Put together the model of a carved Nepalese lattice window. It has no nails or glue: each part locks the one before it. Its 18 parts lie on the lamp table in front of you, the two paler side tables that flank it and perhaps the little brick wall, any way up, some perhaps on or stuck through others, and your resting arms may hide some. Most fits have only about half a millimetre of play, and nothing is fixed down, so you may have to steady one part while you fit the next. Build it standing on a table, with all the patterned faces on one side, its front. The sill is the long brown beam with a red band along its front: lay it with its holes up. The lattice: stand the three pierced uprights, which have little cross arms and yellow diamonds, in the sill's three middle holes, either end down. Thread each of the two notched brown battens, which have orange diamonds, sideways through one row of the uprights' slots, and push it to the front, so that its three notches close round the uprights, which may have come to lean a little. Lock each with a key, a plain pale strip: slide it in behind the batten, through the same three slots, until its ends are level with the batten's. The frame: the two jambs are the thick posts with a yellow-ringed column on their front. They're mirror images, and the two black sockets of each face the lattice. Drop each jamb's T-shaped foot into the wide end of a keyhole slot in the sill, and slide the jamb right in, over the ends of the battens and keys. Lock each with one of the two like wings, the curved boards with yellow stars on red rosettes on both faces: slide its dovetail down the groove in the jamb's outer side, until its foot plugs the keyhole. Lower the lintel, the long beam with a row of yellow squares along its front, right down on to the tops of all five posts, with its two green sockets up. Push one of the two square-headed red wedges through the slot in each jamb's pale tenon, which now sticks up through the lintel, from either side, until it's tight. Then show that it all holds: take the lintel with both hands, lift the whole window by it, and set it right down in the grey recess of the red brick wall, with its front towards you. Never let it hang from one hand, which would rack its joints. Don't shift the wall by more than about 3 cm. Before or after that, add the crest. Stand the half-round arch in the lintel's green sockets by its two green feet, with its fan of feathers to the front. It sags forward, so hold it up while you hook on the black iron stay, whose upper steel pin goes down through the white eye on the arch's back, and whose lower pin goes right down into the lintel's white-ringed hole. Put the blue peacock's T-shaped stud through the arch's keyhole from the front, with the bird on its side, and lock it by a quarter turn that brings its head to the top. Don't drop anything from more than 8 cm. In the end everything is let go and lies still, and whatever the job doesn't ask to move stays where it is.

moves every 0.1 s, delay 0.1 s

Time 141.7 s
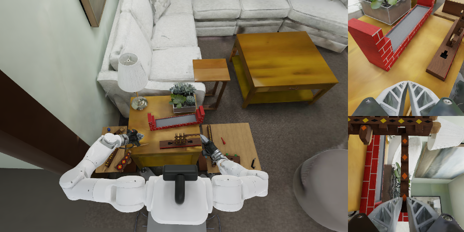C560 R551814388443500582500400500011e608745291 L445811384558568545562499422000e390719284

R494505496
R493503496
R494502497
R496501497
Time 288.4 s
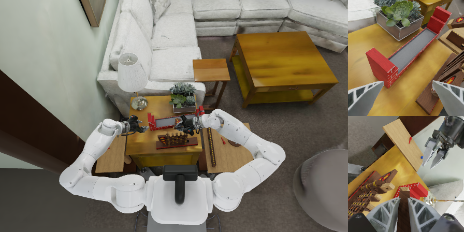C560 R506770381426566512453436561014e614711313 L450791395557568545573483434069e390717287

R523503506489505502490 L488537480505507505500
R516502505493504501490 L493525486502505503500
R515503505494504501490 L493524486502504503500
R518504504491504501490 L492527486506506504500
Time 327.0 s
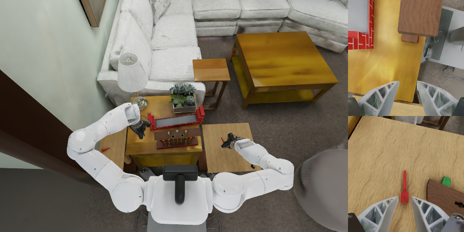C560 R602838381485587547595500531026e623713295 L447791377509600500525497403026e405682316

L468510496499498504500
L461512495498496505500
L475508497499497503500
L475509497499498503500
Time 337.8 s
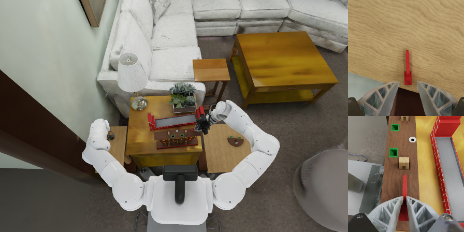C560 R539793386448585495489499599012e609705322 L365836369476596489544501410026e408714322

R498507497499499499490
R499506497
R497503498
R495502498
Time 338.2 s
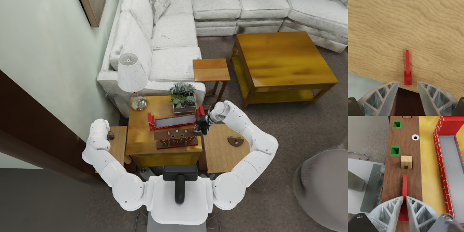C560 R538795386449586494488500599012e608706323 L365836369476596489544501410026e408714322

R495502498
R497502498
hold
hold
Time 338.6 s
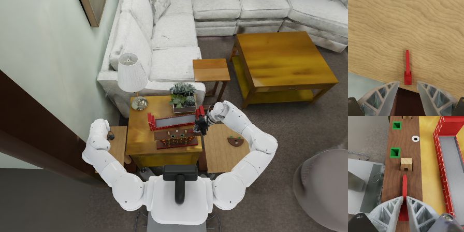C560 R537795385449586494488500599012e607706323 L365836369476596489544501410026e408714322

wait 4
R498500500
R496501501500500499490
R494502501
R495501501
R496500500
R496500500
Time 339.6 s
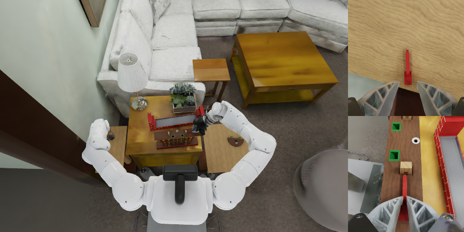C560 R535796385449586494488500599012e607706324 L365836369476596489544501410026e408714322

R495500499
R495500499
R494500499
R495500499
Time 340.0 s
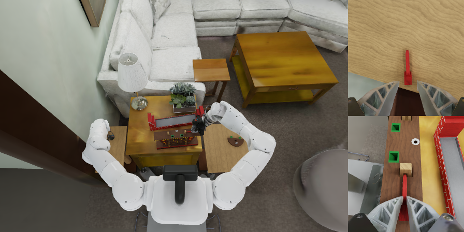C560 R534796385450586494488500599012e606706324 L365836369476596489544501410026e408714322

R494500499
R493500499
R492500498
R495500498
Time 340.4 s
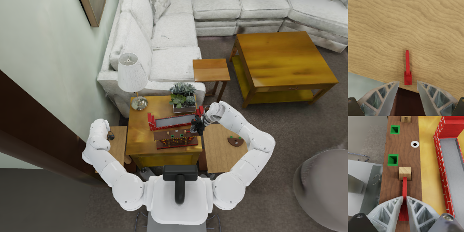C560 R532796385450586494488500599012e606706325 L365836369476596489544501410026e408714322

R495501498
R495501499
R493501498
R495501498
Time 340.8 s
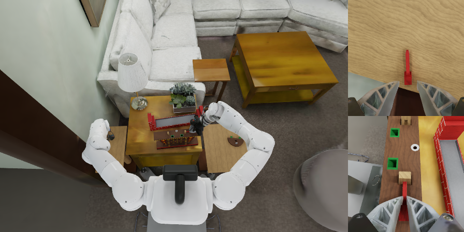C560 R530796385450586494488500599012e605706325 L365836369476596489544501410026e408714322

R494501498
R494501498
R493501498
R495501498
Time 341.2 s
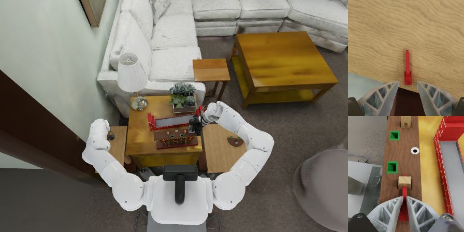C560 R528796385450586494488500599012e605706326 L365836369476596489544501410026e408714322

R495501498
R494501498
R492501497
R500500500
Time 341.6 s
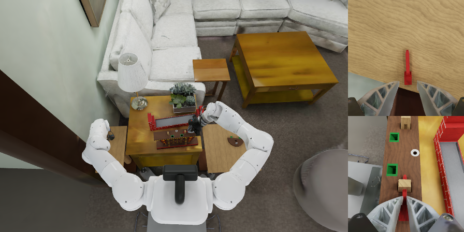C560 R527796385450586494488500599012e604707326 L365836369476596489544501410026e408714322

R500500500500500500490
hold
hold
hold
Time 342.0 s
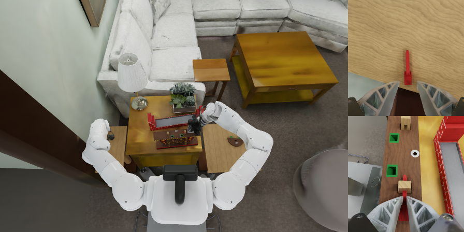C560 R527796385450586494488500599012e604707326 L365836369476596489544501410026e408714322

hold
R500500500500500500514 L496509498
R500499500500500500508 L493517497500499499500
R500499500500500500505 L494519496
L496517495
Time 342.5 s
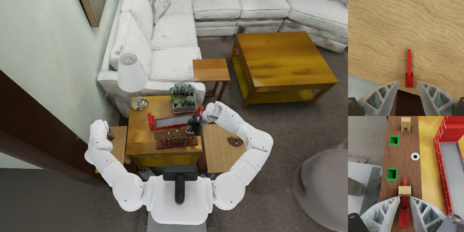C560 R527796385450586494488500599021e604707326 L363839369477597489544501410026e410718323

R504492501 L498516496
R508486501 L498516497e515528501
R513477504 L499510498499500500475
R515473505 L500505498499500500475
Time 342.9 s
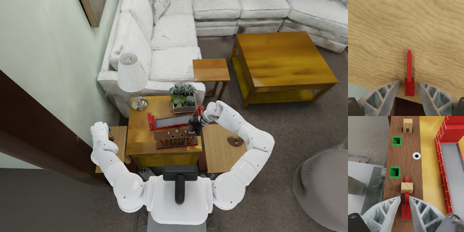C560 R528793384450586493488501599020e605705325 L361845368477597489544500410019e414726323

R514474506 L501502500500500500488
R509485505 L501497500500500500489
R504494503 L502493500500500500489
R501498501 L501488501
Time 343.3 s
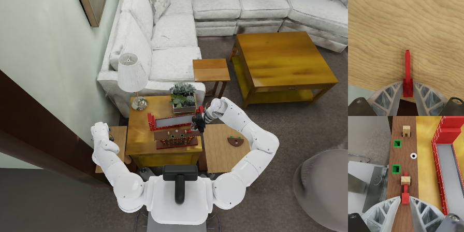C560 R532786385450586494488500599020e607702324 L361845367477596488545500411012e414727323

R501498501 L501487502
R501498502 L501489502
R501498502 L501492502
R501498502 L500493501
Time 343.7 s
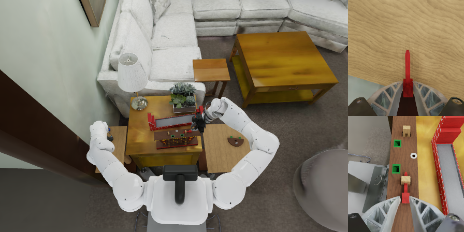C560 R533786385450586494488500599020e607702324 L362840368477596488545500411012e411720323

R500498501 L500494501
R500498501 L500494501
L500494501
L500495501
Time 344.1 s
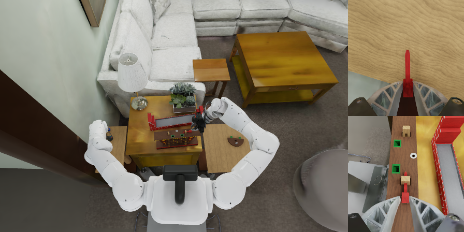C560 R533786385450586494488500599020e607702324 L362838368477597488545500411012e409717322

L500497501
hold
hold
hold
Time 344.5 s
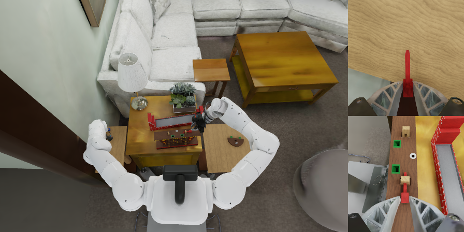C560 R533785385450586494488500599020e608702323 L362837368477597488545500411012e408716322

hold
R514507500500501498500 L509495505503497496490
R527514500500502496500 L518490511506493493490
R535520499500503494500 L522487515508492492490
R522513498500502496500 L515492511505496495490
R522512498499501496500 L515492510505495494490
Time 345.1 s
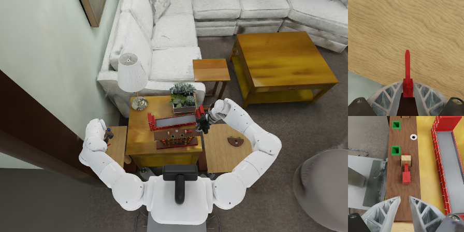C560 R542790386454589496491500600020e610702321 L367834371485599493552502414012e405712319

R528516498499501495500 L520490513506493493490
R535520498500503494500 L522487515508492492490
R522513498500502497500 L515492511505496494490
R522513498499501497500 L515491510504495494490
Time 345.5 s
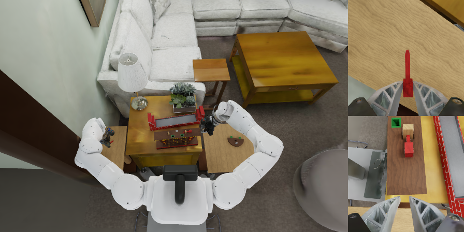C560 R552795385460591497493500600020e611702319 L374830375494600500559503419012e402708316

R529516498500502495500 L521489513505492493490
R535520497500503494500 L524486516506492492490
R522513497499502497500 L515491511504496495490
R522513498499502497500 L515491511504495495490
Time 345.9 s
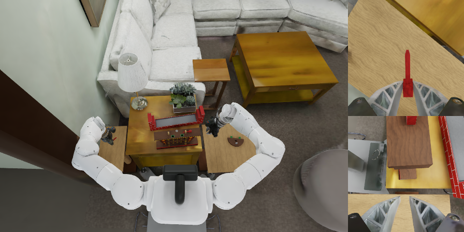C560 R562800385465594498496501600020e613703317 L381826379503600506567502425012e400706313

R528516498500502495500 L521489513505492492490
R535520497499502494500 L525486517506491491490
R522513497499501497500 L515491511504495495490
R522513498499502496500 L517490511503495495490
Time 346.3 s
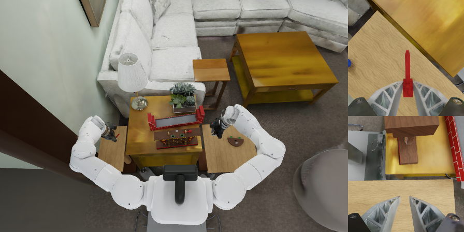C560 R572806384470595498498501600020e614704316 L389822383511599512574500433012e398705311

R529516498500502495500 L522488513503492492490
R535520497500502494500e503509495 L527485517504491491490
R522513497499502496500 L515491511503495495490
R520514495499502497500 L517490511502495495490e497504495
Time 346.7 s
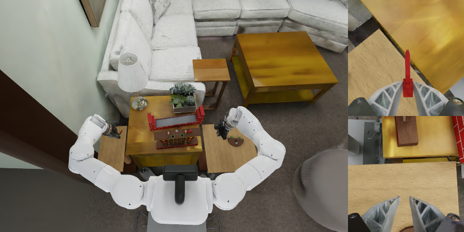C560 R583811384476597499500501600020e614705315 L397818388519597518580495441012e397704309

R528517497500502496500 L522488514503492493490
R535520496499502494500 L528486517504491491490
R523513496499502496500 L517493508502495494490
R520513498499501497500 L517492509501495494490
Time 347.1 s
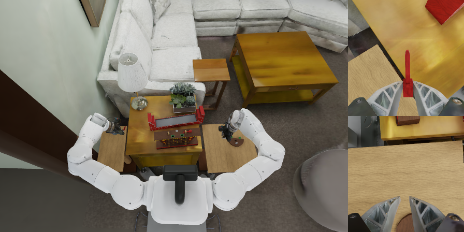C560 R593816384482598500503501600020e614707314 L405814393526594523585489449012e396705307

R527516498500501496500 L523489512501492492490
R534520496499502494500 L528486516501491491490
R520513496499502496500 L518492509501495495490
R520513498500501496500 L517493509500495495490
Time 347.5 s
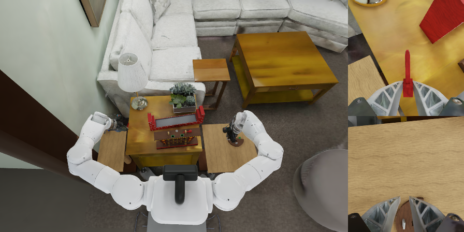C560 R603822383487599500506501600020e614709314 L413809397532591527589481458012e396705307

R526516498500501495500 L524490511500491493490
R534520495499502494500 L529487515500490492490
R519513496499501497500 L519492507500495494490
R519514497499501497500 L518492508500495495490
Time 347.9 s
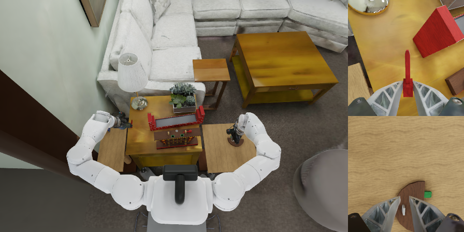C560 R614827383493600501508500600020e613711315 L422805401537588531591473468012e396706307

R526517498499501495500 L524489511499492493490
R533520496499502494500 L530486514499491492490
R519513497499501497500 L519492508499495495490
R506507497 L522493507498494494490
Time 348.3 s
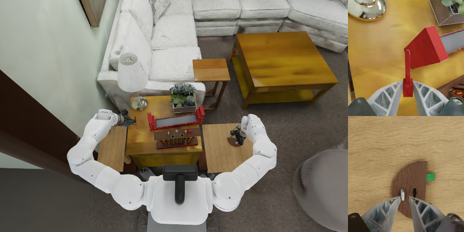C560 R624832382499600501511500599020e611714317 L430801405541585534591465479012e396706308

R499503498 L528490510497490492490
R499502498 L530489510497492493490
R499501499 L530489509496492493490
R499501499 L532488510495489492490
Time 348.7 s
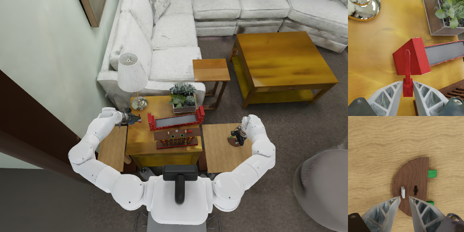C560 R624833382499600500511500599020e610715318 L440798409544582536589455493012e397707310

R499501498 L528490508496492493490
R499501499 L529490507495492494490
R500501499 L532490508494488493490
L528490507496492494490
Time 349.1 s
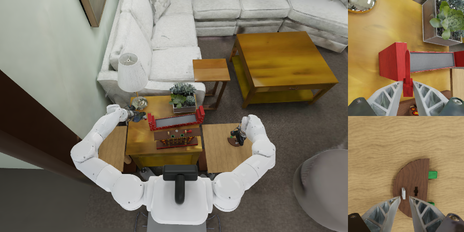C560 R624833382499600500511500599020e610715318 L451794412547581536584447511012e399707313

L527491504494492494490
L531489504491487494490
L524491503495493496490
L525492502495493496490
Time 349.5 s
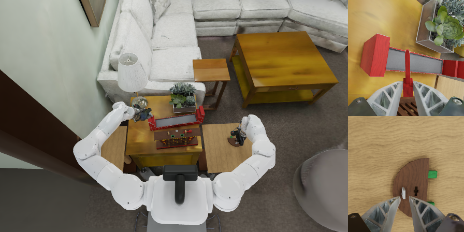C560 R624833382499600500511500599020e610715318 L462791413548581535576442529012e402706316

L528492502491487494490
L537490498489487494490
L534492496489487496490e509511509
L533493494489487496490e509518507
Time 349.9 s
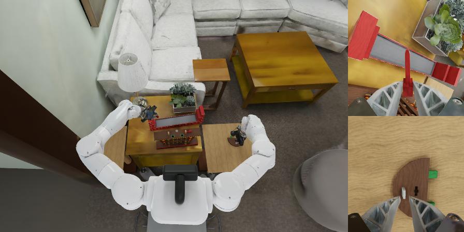C560 R624833382499600500511500599020e610715318 L472788412547582532566443550012e405707319

L535495491488486495490
L532498488487486496490
L533498486487486496490
L530501484488486497490
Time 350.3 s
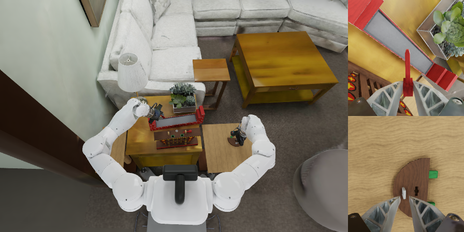C560 R624833382499600500511500599020e610715318 L483786409543586527551452572012e409716322

L530500483488486497490
L526502480488486499490
L524503478488486500490
L523503476488486501490e517519506
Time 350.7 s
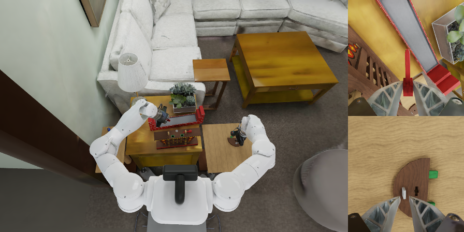C560 R624833382499600500511500599020e610715318 L493787402538590521532466588012e415723325

L523503477489486502490e519520506
L526503476488485500490
L524504476488485501490
L521503479489487501490
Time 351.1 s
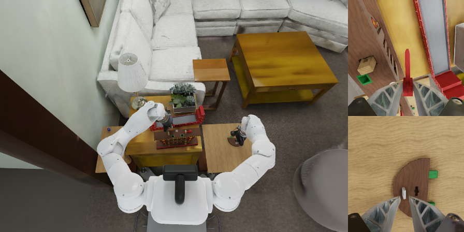C560 R624833382499600500511500599020e610715318 L500789392531594513511483598012e421728327

L518502482491489501490e517511505
L513502486493491501490e515511503
L511506489495494500490
L506509493496496500490
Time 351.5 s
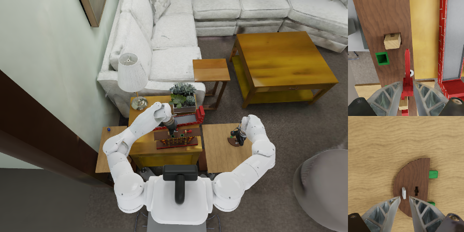C560 R624833382499600500511500599020e610715318 L506790386527596506496495600012e427731329

L503510494497497500490
L502509494497497500490
L503507495498498500490
L503506496498498500490
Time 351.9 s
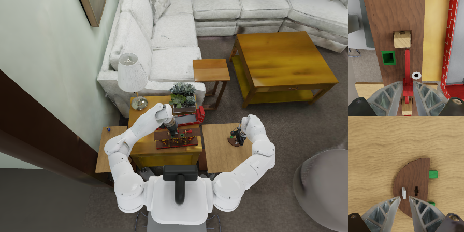C560 R624833382499600500511500599020e610715318 L507793384527596504492498600012e428732329

L502505497
L499504498
L496503499
L496502499
